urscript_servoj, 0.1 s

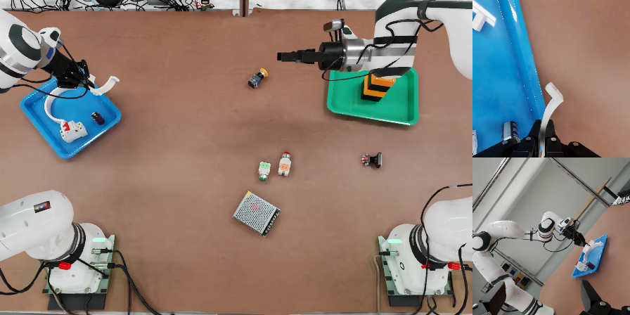R joints -12 11 34 -128 102 107 -91, 466 -85 352, -1 100 0, 64 1 -77, 89. L joints 25 12 -16 -129 -27 136 0, 528 550 123, 3 -37 -93, 48 -81 33, 9. Camera -92 23 1037, 36 1 -93, 1 -100 -1
servoj([-0.2011, 0.1949, 0.5897, -2.2362, 1.7849, 1.8756, -1.5830]) # right
rq_move(0) # right
servoj([0.4317, 0.2100, -0.2763, -2.2506, -0.4693, 2.3699, 0.0035]) # left
rq_move(231) # left

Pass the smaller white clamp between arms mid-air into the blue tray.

servoj([-0.2000, 0.1987, 0.5898, -2.2349, 1.7856, 1.8774, -1.5849]) # right
servoj([0.3966, 0.3088, -0.1661, -2.2653, -0.1469, 2.5391, 0.0071]) # left
rq_move(255) # left
